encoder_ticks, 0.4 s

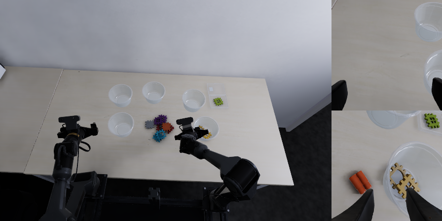R joints 48 90 -44 -54 46 70, 296 -164 126, 61 -20 -76, 15 -92 36, 36. L joints 14 42 -29 2 35 -1, 221 358 217, 72 19 -67, 25 -97 -1, 99. Camera -129 -45 1052, 50 3 -87, 10 -99 2
2597,3071,1545,1431,2570,2849,36,2204,2529,1714,2066,2451,2034,99

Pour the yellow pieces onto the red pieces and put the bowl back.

2597,3071,1544,1431,2570,2849,37,2204,2524,1713,2055,2449,2041,100
